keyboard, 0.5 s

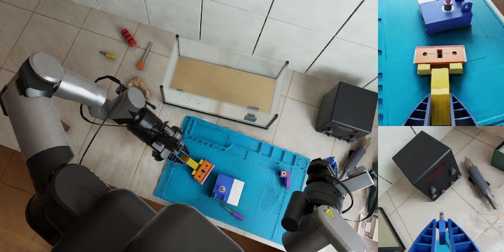R 385 866 139, 49 63 60, 51 35 -78, 14. L -12 1042 181, 65 61 -45, -57 0 -82, 21. Camera 1055, 0 96 27, 100 0 0

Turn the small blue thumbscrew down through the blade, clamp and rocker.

R> a128 f82 w19 k2 e16 j34 x14 L> x21
